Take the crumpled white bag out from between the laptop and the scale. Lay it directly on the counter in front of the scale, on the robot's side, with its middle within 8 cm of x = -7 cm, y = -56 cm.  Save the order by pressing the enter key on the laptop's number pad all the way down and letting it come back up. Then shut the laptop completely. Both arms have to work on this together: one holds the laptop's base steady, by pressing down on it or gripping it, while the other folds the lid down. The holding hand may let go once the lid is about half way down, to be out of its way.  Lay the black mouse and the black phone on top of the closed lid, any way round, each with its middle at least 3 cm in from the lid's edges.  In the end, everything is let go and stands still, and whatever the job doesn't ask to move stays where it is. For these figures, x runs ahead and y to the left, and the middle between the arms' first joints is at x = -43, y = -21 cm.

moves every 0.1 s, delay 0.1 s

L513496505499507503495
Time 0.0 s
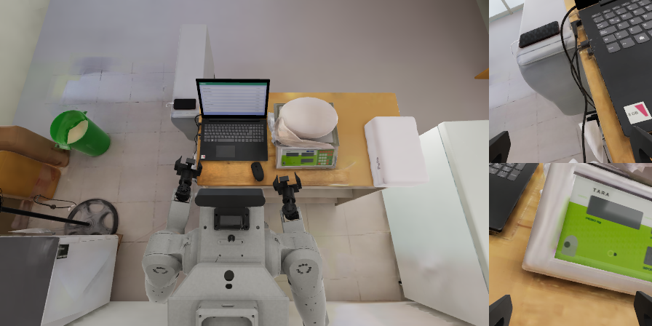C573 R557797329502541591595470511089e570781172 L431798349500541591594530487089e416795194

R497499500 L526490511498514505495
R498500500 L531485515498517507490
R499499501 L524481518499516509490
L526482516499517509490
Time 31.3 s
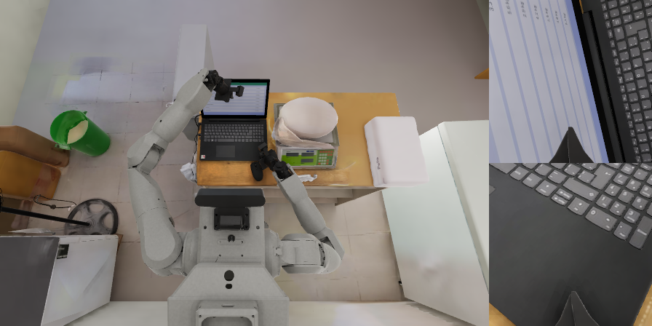C573 R522806361457565563582499558000e599794235 L485759418538592513479522405000e400737329

R503511501 L488474525499492503500
R507512502 L488474525499492503500e506468512
R505511501 L489474524500493502500e505468511
R506508502e512493505 L490472522501493501500
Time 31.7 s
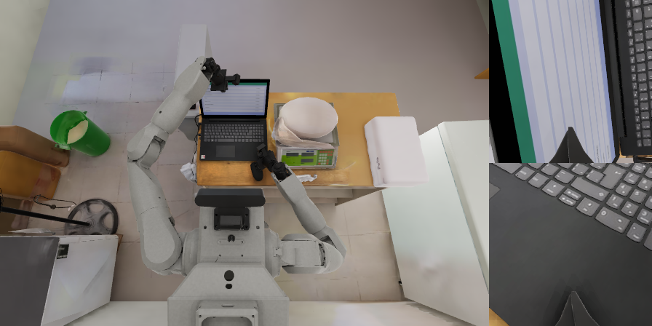C573 R520808361455563563581500558000e601793236 L478754427531594512488517402000e403729333

R506509501e516491507 L493475518501494501500
R508510500 L498484510
R507509501 L501488508501499501500
R507509501 L499488509501498501500e502482504
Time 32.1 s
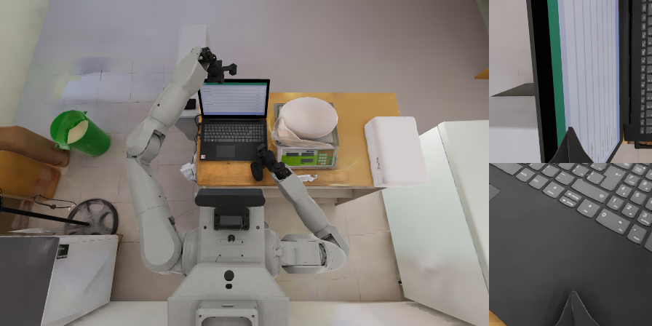C573 R520808361454562563581500559000e605791238 L474747432529595513495516401000e405722335

R507509501e513492506 L499488509501497501500e501481504
R506508501e516489508 L498482509
R508509500498500498500 L497480510502498499500
R507508500 L499485509501498500500
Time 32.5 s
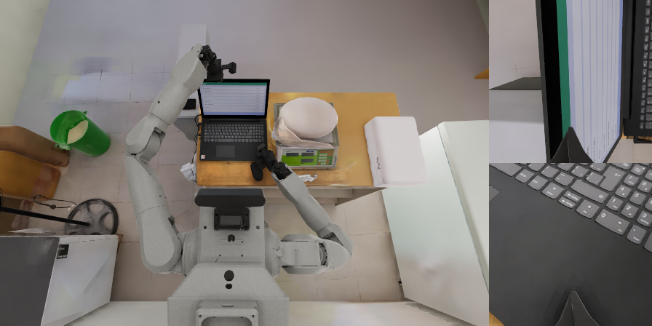C573 R520808361454562563581500558000e608789239 L472747434526596513498514401000e405718336

R506508500 L501488507
R506508500e514490507 L503489506502499500500e501485502
R506508500e514490507 L503490504e499486501
R508509500498500497500 L501488504
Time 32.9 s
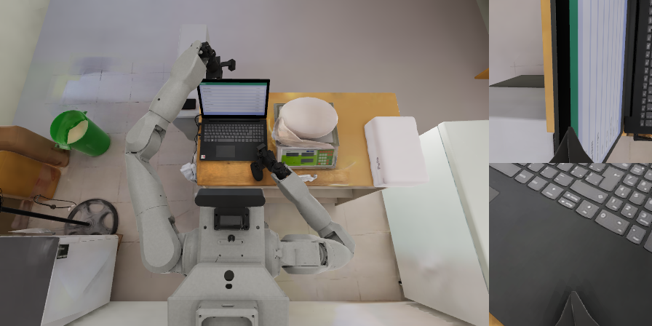C573 R520808361454562563581501558000e610788240 L472746436526596512499513401000e407716337

R508509501499501497500 L501488503
R506510499498502498500 L501490503
R506508500 L501492503
R506508500 L501492503
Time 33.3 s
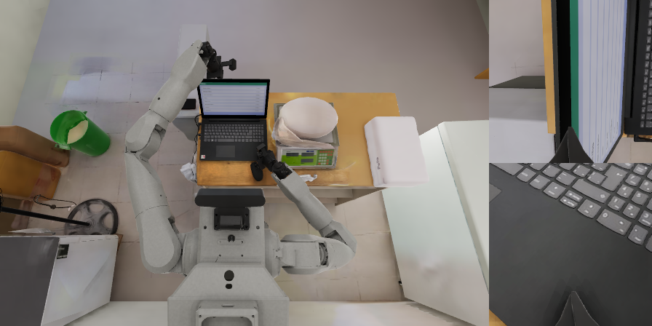C573 R520808361454563563581500559000e611787241 L473745436526596513499513401000e407715337

R506508499 L501494502
R505509499 L500496501
R505509499
R505509499
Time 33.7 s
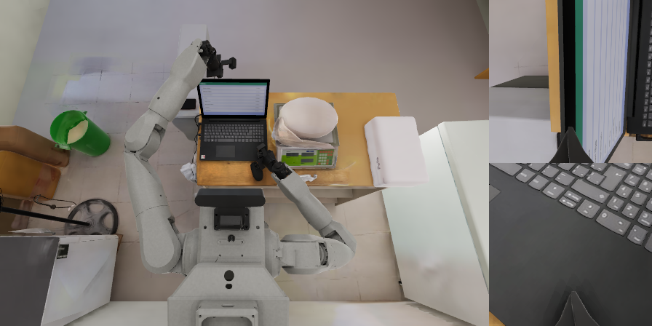C573 R520808361454563563581500559000e611787241 L473744437526596514499515401000e407714337

R505508499
R506508499 L499503515
R506508500 L498507529
R505509499e512491506 L500507529
R505509499e515488508 L509513518
R507507500 L511520513
